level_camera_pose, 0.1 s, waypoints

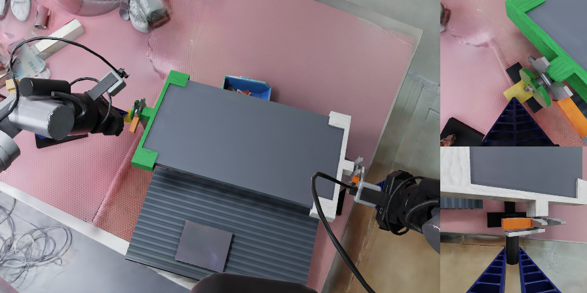R 340 922 199, -25 90 36, 26 -29 92, 19. L -235 956 407, 42 82 40, 69 0 -72, 0. Camera 1105, 0 95 32, 100 0 0
R585730300475590536526471592019 L441739352542582540569500428000

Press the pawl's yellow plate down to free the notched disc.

R585732300474590535526472592000 L441739352542581540569500428000
